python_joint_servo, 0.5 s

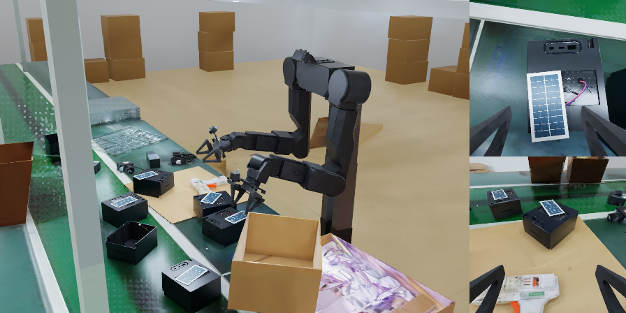R joints 5 5 -1 -106 -5 -1 31, 444 -230 142, 94 -1 -34, 0 -100 2, 99. L joints 9 1 0 102 -9 18 -78, 437 244 113, 52 19 -83, 34 -94 0, 78. Camera 971 1695 867, -31 -89 -34, -94 33 0
right.servo_j([0.079, 0.094, -0.015, -1.844, -0.080, -0.018, 0.543])
right.gripper.move(0.099)
left.servo_j([0.156, 0.024, 0.001, 1.780, -0.149, 0.307, -1.364])
left.gripper.move(0.078)

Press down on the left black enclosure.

right.servo_j([0.075, 0.093, -0.013, -1.847, -0.078, -0.019, 0.550])
left.servo_j([0.260, 0.055, 0.032, 1.683, -0.216, 0.369, -1.553])
left.gripper.move(0.071)
